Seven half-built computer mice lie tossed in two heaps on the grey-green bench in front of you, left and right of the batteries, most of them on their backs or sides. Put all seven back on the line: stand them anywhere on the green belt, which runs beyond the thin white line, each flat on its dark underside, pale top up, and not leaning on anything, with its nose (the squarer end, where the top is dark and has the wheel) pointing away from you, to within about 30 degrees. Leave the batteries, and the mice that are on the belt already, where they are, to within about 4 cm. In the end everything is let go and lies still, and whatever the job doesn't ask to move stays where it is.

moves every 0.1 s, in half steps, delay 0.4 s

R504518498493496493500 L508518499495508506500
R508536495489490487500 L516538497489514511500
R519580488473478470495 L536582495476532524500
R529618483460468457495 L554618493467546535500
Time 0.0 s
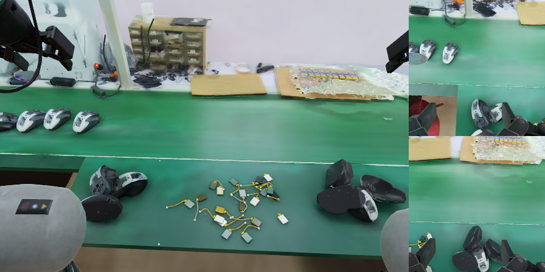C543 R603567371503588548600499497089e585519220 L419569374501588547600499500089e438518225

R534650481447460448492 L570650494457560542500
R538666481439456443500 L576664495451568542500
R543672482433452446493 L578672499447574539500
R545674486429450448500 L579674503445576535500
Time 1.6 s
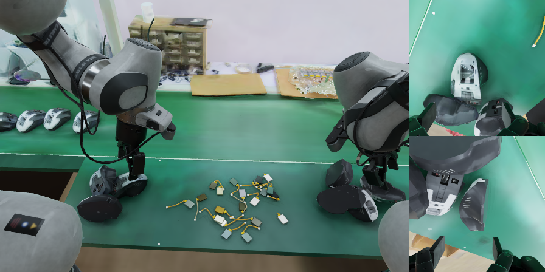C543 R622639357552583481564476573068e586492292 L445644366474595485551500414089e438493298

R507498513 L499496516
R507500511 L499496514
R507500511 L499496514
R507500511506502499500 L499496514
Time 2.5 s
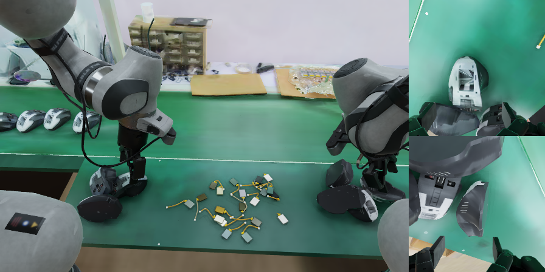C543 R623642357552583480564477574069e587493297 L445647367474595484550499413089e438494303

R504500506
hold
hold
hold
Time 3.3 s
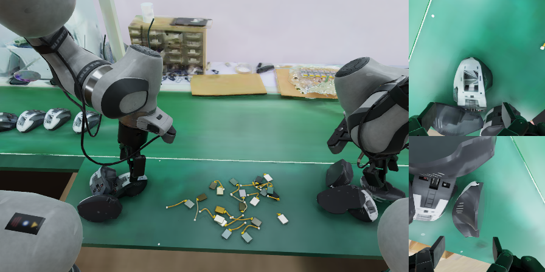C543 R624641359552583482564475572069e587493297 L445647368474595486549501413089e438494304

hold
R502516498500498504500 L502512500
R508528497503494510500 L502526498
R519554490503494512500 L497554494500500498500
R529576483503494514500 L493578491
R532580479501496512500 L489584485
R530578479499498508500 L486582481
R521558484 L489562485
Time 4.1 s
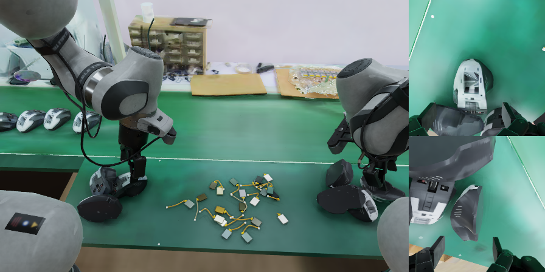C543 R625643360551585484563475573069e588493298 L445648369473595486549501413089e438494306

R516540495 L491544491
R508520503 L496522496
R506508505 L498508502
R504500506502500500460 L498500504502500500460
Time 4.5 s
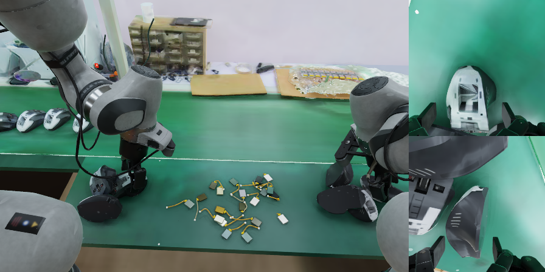C543 R630654357547587486563478575069e593496306 L443659367474596486549501413089e438497316

R504496504502500500460 L498496504502500500460
R504496502502500500460 L498496502502500500460
R504496502500500498460 L500496502502500500460
R504498500500500500460 L500498500502500500460
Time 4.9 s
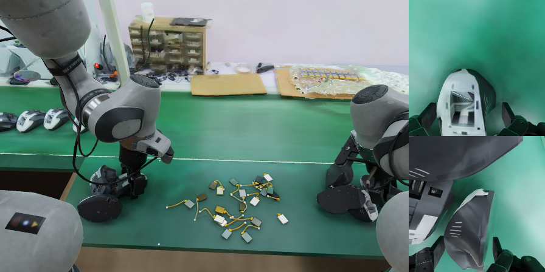C543 R631658356546588486563479575067e595498310 L443664366474596485549500413088e438500321

R504498500500500500460 L500498500502500500460
R504498500500500500460 L500498500502500500460
R504498500
R504498500
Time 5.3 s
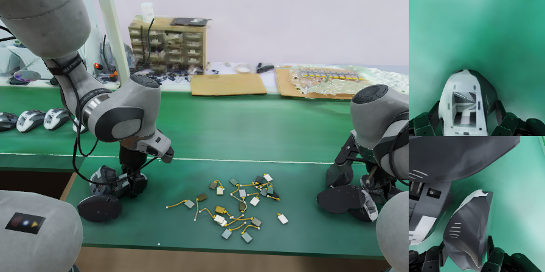C543 R631658357546588486563479575052e595498311 L443664366474596486549500413074e438500321

R504498500
R502484500 L500482500
R502470498 L500466500
R500432498 L500426502
R500396498 L500388502500502498490
R499372514496484498490 L512366521500520496490
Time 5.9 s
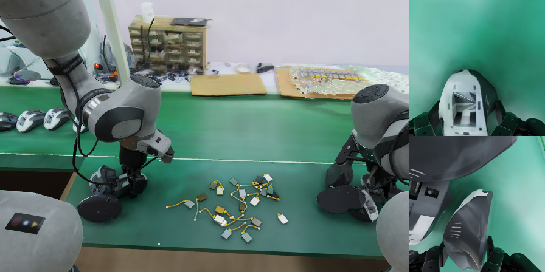C543 R631658357546588486563478574052e595497310 L443664366474596486549500413074e438499320

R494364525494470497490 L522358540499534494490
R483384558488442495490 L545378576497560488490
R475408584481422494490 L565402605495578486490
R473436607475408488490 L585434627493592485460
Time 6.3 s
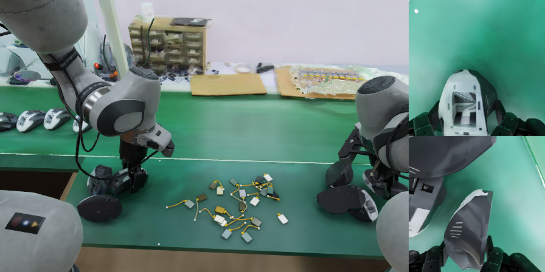C543 R632652359545588487563479574051e594496305 L444658369475596486549500413074e438497315

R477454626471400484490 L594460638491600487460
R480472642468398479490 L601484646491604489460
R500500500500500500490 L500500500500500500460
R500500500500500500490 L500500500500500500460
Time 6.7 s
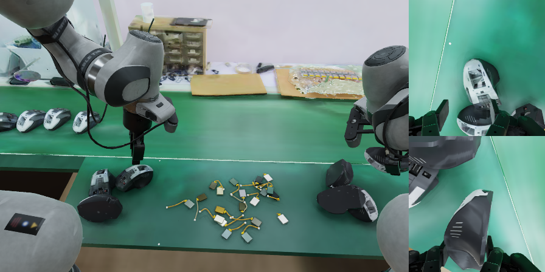C543 R631637370549587497540481590051e589492294 L450641382478597496522501403058e438494304

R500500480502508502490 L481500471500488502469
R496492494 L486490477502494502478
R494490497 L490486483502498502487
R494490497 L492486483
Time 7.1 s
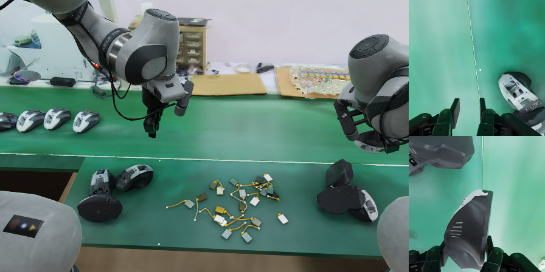C543 R631632383553584507507487599051e589493296 L460636399482598503487500401027e439496311

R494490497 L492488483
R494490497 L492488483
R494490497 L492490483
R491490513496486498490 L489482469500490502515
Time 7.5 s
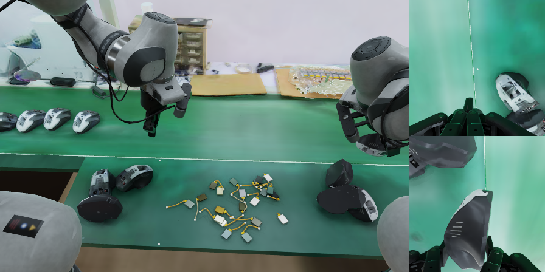C543 R631633382553585506510487599051e589493296 L459637398481598502491500400000e439496311

R490490527494476497490 L484476453500482502515
R486490565485452489490 L473470414499458506540
R484490600481432484490 L461464377497438510540
R481494634474416478490 L456482359497430512540
R479504652470408473490 L458502357499432512540
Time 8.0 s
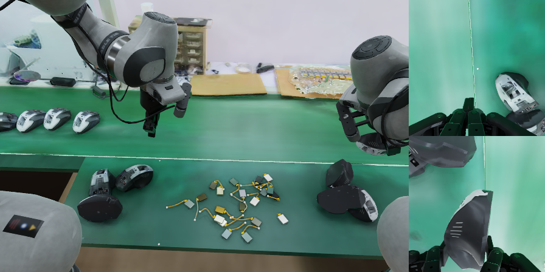C543 R631632382553584507507488599051e589493296 L459637398481598502493501400007e439496310

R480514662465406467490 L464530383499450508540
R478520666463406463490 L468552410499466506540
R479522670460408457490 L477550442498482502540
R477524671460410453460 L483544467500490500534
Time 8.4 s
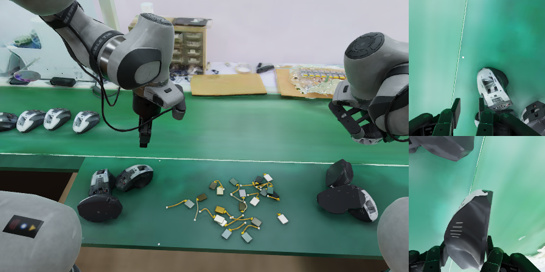C543 R629628394556581519473497596051e589494299 L453636386477597496521501402033e439494304

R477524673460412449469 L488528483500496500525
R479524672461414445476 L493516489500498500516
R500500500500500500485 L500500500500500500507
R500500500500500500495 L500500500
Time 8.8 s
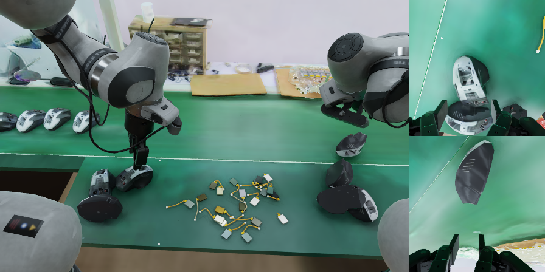C543 R627627416558574533433521571028e590497311 L449642374475596491537501407069e438493301

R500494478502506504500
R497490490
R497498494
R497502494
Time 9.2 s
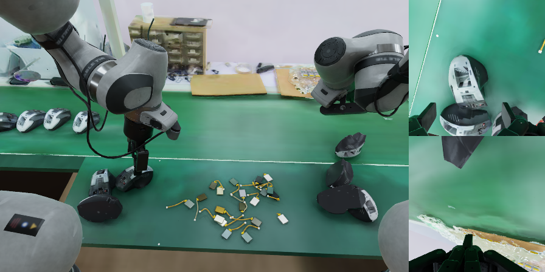C543 R625628432559569542420541544000e591502321 L449645373475596490538501408089e438494304

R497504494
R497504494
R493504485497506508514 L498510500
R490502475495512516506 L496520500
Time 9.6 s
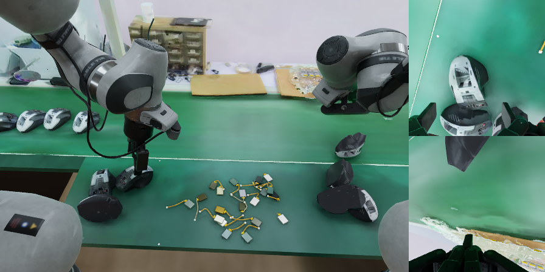C543 R625627430559569542421540546000e591501320 L449645373475596490538501408089e438494304

R484498453493526535518 L492546499
R480492433490538549510 L490570497
R475486418487552559530 L487584493
R472482408485558561520 L485590489496500498500
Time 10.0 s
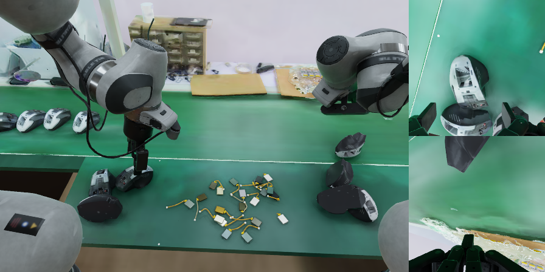C543 R625627430558570542420539546007e591501319 L448645374475596491538501408089e438494304

R472488426488544545517 L487566491
R469490420482546544529 L490554495
R466496409474554546519 L490542501
R466508409470558545529 L490532505
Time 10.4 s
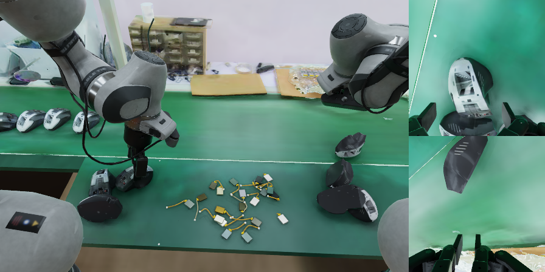C543 R623626422547584527424523561025e591499314 L447653374474596492537502407089e438496311

R467516417471554541521 L492526505
R477538440476538528514 L494518504
R484560459482524520505 L496510504
R488564477487514513500 L498504504
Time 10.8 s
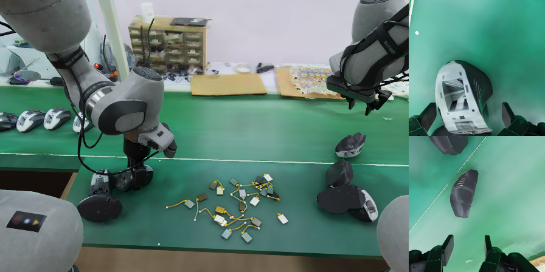C543 R620624412530595510439511578051e590496307 L445661372475596490537500407089e438499320

R489566485491508509500 L498502504
R487550493493506507500 L498500504502500500460
R486534499497504506500 L498500504502500500460
R486522501498504504500 L498500502500498500460
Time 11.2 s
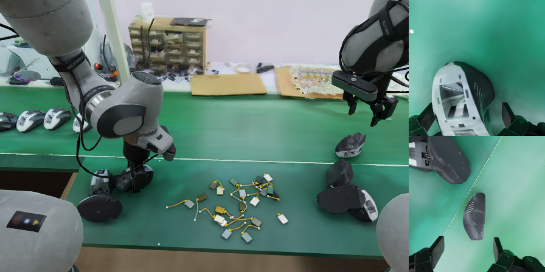C543 R619627403518598498453511588070e591496306 L444664372475596490537500407089e438500322

R486514503498504504500 L498500500500498500460
R488514503498504504500 L498502500500498500460
R488514503498504504500 L498502500500498500460
R488514503498504504500 L498502500500498500460
